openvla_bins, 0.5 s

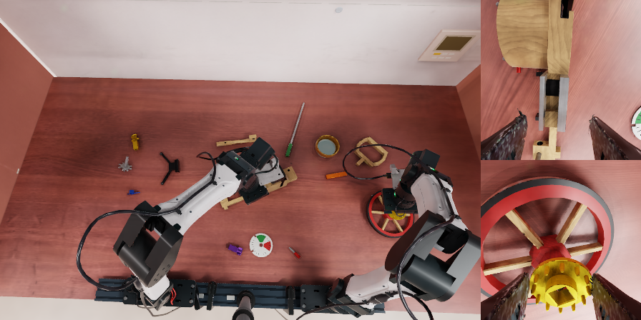R 477 149 877, 25 46 85, 96 -4 -27, 51. L 44 85 866, 24 28 93, 41 84 -35, 51. Camera 934, -1 -38 -93

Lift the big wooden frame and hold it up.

130 129 133 145 90 142 30 128 128 128 128 128 128 139
